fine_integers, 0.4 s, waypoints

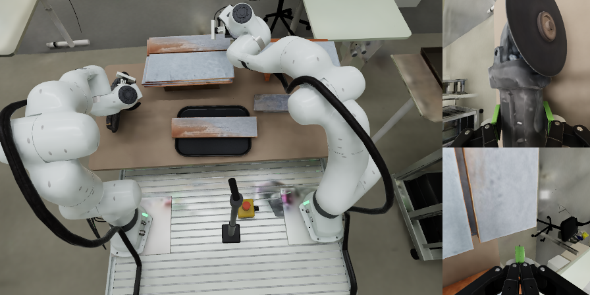R 758 -99 168, 57 -2 -82, 82 -2 57, 0. L 513 496 46, 46 47 -75, -1 -85 -53, 61. Camera -229 18 1069, 42 -1 -91, -6 -100 -2
75763,-9940,16765,18922,18453,5820,35,51276,49630,4606,-25200,1867,-6069,6127

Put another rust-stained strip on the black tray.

75761,-9932,16770,18921,18450,5827,0,51282,49906,4622,-25049,1899,-6029,2097
